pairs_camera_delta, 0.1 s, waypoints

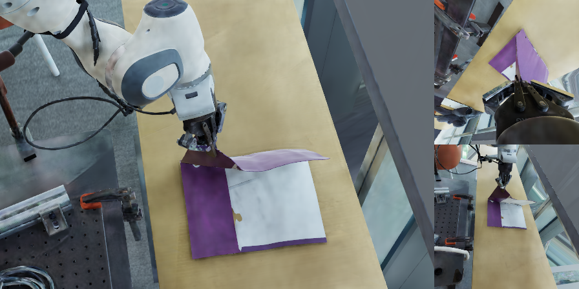R -12 11 1232, 20 66 72, 56 -68 47, 2. Camera 1258, 0 -52 -86

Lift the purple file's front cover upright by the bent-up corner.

position x=-12 y=-26 z=-8 rotation rx=-3.7 ry=+1.6 rz=-7.3 grip=-2
